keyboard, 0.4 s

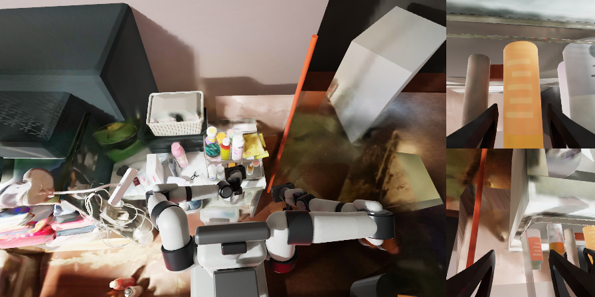R 253 1112 443, -16 79 59, -97 -1 -25, 52. L 39 1154 569, -17 68 71, -98 -1 -22, 46. Camera 1225, -1 86 51, 100 1 0

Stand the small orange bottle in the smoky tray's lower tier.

R> x1 L> d3 r6 s8 i1 l1
